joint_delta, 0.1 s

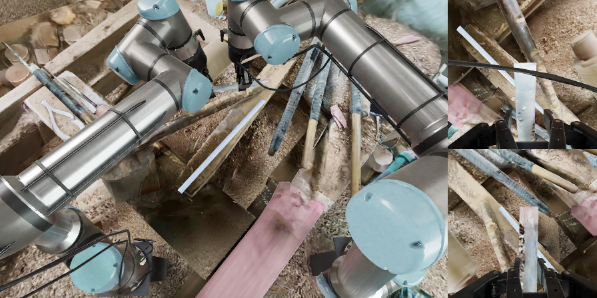R joints 115 -73 75 -92 -90 -74, 500 -2 312, 0 -1 -100, -99 -16 0, 29. L joints 50 -87 96 -112 -101 40, 488 91 310, 5 -29 -96, 99 16 0, 52. Camera -17 48 968, 42 1 -91, -2 -100 -2

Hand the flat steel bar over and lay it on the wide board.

R500500500500500500471 L500502500499499500496
